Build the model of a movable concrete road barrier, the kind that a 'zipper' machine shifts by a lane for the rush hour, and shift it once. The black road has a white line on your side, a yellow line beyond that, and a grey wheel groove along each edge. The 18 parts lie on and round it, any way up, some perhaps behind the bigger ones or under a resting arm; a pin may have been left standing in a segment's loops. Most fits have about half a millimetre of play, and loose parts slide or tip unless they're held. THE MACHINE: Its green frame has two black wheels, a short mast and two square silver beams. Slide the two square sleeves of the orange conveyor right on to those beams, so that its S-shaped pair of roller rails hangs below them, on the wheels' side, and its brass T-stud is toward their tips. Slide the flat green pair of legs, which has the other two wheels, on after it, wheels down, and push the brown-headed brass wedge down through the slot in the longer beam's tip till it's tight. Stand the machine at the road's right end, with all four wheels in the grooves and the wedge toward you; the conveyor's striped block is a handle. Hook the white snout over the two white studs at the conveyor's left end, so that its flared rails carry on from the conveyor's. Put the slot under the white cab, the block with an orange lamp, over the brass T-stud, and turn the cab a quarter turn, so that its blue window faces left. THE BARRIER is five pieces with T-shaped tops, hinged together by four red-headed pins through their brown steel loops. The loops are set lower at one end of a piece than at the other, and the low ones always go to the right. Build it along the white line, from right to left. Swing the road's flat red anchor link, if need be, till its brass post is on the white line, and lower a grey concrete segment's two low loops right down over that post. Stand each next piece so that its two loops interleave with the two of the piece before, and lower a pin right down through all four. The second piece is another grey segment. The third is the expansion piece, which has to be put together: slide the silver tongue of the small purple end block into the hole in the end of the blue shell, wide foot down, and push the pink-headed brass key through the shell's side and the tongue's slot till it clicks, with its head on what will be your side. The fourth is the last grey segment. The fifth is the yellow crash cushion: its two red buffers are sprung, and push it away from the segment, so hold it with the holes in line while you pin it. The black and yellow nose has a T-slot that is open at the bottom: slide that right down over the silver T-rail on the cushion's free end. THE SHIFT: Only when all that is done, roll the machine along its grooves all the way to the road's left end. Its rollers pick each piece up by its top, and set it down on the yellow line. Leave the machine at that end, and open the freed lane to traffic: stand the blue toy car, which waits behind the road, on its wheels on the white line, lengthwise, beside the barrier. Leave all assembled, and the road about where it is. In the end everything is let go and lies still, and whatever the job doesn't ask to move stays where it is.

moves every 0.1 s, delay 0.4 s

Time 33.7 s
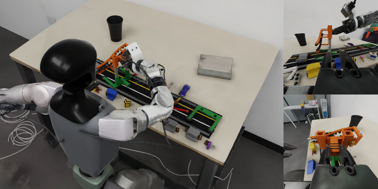C547 R480698479437534570574499568018e517678403 L457703458577499563563499423021e384686417

hold
R500509500
R500517500
R500523501
R500521501
R500515501
R500512501500500499490
R499511501
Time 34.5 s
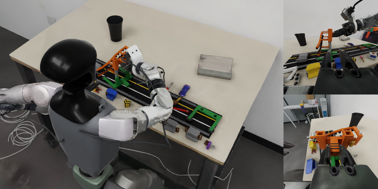C547 R480703479437534570574500567018e517680402 L457703458577499563563499423021e384686417

R499511501
R499510501
R499508501
R499508500
R499508500
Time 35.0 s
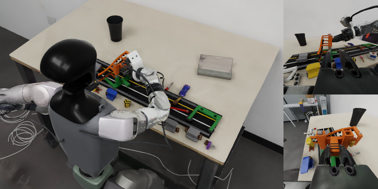C547 R480709479437535570574500567018e515683403 L457703458577499563563499423021e384686417

R499508500
R498505500
R499502500
hold
hold
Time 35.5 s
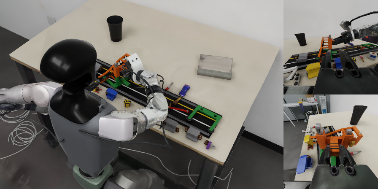C547 R480712479437535570574500567018e513685403 L457703458577499563563499423021e384686417

hold
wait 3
R499500500500499499514
R499500500500499499512
R499500500500500500510
hold
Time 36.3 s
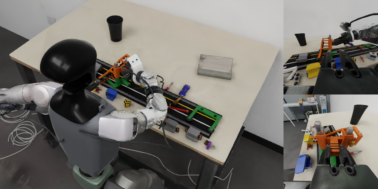C547 R480712479437535570574499567018e513685403 L457703458577499563563499423021e384686417

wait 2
R506490494
R511479488
R515476486497507500500
R514479489495514501500
R513488491494519501500
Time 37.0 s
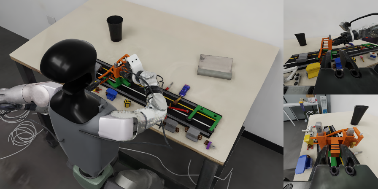C547 R480712479437535569574498568028e514684402 L457703458577499563563499423021e384686417

R515495492493521501500
R519500491494523500500
R524502490494524500500
R530504487494524500500
R534504484495523500500
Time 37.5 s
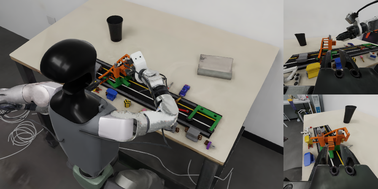C547 R487706474452541578585500552028e522682395 L457703458577499563563499423021e384686417

R537505482496522500500
R538506481496521500500
R530503485497516501500
R531503484498515501500e502507482
R534505483498516501500e502508480
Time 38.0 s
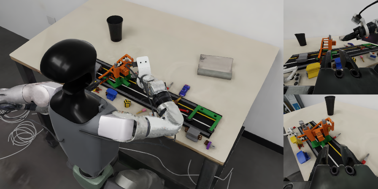C547 R500709468482549585598501520028e525684388 L457703458577499563563499423021e384686417

R537505482498517500500
R539503482498516499500
R538505480498515500500
R540506478498516501500
R527502486500511501500
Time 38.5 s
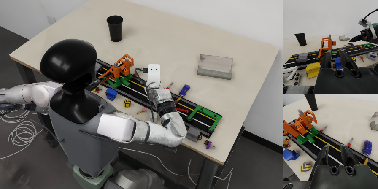C547 R514712460503553584600501496028e527686379 L457703458577499563563499423021e384686417

R527502487500512501500
R531504484499513501500
R539508478498516501500
R530504484499512500500
R529504484499513500500
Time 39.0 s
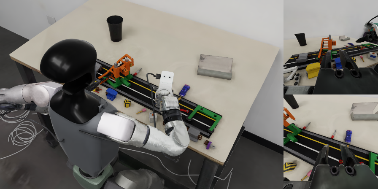C547 R526715453518556581598500478028e528687372 L457703458577499563563499423021e384686417

R532506482498514501500
R536508478498515501500
R529506483499512501500
R524504486499511501500
R521504487499510501500
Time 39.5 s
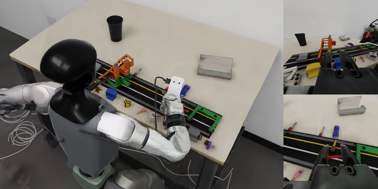C547 R538718446532559574592500461028e528686367 L457703458577499563563499423021e384686417

R521505487498509500500
R518504488499508500500
R516503490499507500500
R514502490499507500500
R513502491499506500500
